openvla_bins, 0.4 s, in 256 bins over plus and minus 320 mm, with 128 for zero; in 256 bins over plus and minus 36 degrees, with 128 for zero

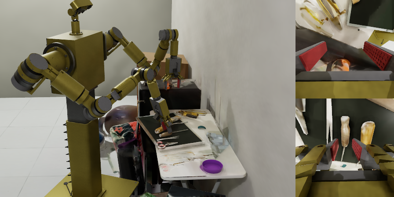R 105 165 1903, 28 82 50, -56 -28 78, 35. L 156 -61 2230, -2 94 34, -90 13 -41, 83. Camera 864, 0 -94 -34

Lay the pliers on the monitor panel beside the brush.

128 121 125 128 128 128 112 128 128 128 128 128 128 255
